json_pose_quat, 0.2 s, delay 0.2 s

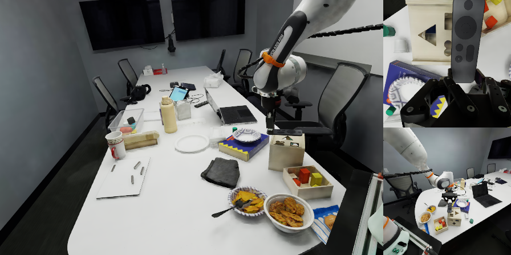R 442 -231 201, -6 -5 -100, -31 95 -3, 46. Camera 109 562 630, 66 -62 -43, -72 -69 -10
{"arm": {"position": [0.442, -0.231, 0.201], "rotation": [0.031, 0.156, -0.987, 0.020], "gripper": 0.046}}

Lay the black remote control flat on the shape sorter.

{"arm": {"position": [0.439, -0.282, 0.162], "rotation": [-0.002, 0.151, -0.988, 0.000], "gripper": 0.006}}
